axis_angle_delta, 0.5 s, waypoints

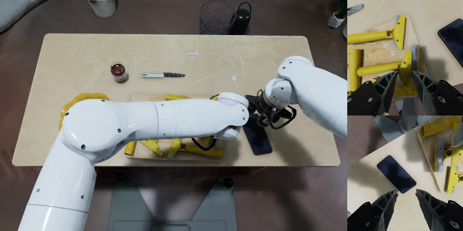R 473 -270 113, 1 0 -100, 37 93 0, 39. L 423 -107 75, 19 3 -98, -27 -96 -8, 29. Camera 154 11 851, 38 1 -93, 6 -100 2

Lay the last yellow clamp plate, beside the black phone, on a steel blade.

right position: 0.0 0.0 -0.1; rotation: -0.88 -0.40 -0.26 0.1; gripper: 3.8
left position: 0.7 -1.5 -0.8; rotation: 0.47 -0.35 -0.81 0.1; gripper: 2.5
